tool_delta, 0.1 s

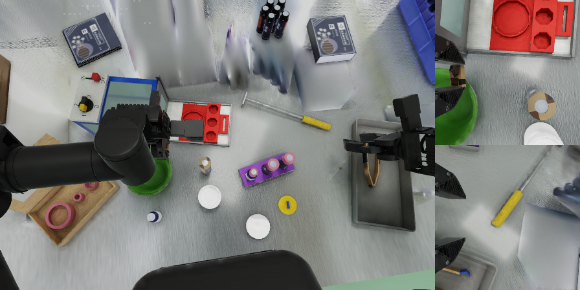R 418 718 215, -22 90 37, 95 11 31, 55. L -156 706 187, -1 100 1, -1 1 -100, 33. Camera 830, 0 96 27, 100 0 0

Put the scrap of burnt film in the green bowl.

R522473500509501488501 L486531503499508497467
